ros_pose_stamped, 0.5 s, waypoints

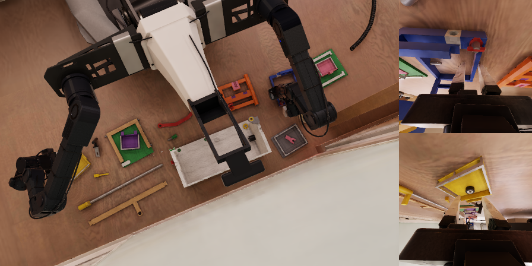R 15 -571 58, 8 48 -87, -98 18 1, 44. L 106 357 18, -25 6 -97, -14 -99 -2, 24. Camera 328 -115 1494, -13 6 -99, 42 91 0
right_pose: {position: {x: 0.0152, y: -0.5714, z: 0.0578}, orientation: {x: -0.620, y: 0.743, z: 0.164, w: 0.190}}
right_gripper: {position: 0.0439}
left_pose: {position: {x: 0.1060, y: 0.3569, z: 0.0179}, orientation: {x: -0.990, y: 0.066, z: 0.126, w: 0.021}}
left_gripper: {position: 0.0243}

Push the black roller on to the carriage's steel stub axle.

right_pose: {position: {x: 0.0154, y: -0.5716, z: 0.0579}, orientation: {x: -0.620, y: 0.743, z: 0.163, w: 0.189}}
left_pose: {position: {x: 0.1036, y: 0.3572, z: 0.0137}, orientation: {x: -0.989, y: 0.068, z: 0.127, w: 0.021}}
left_gripper: {position: 0.0000}
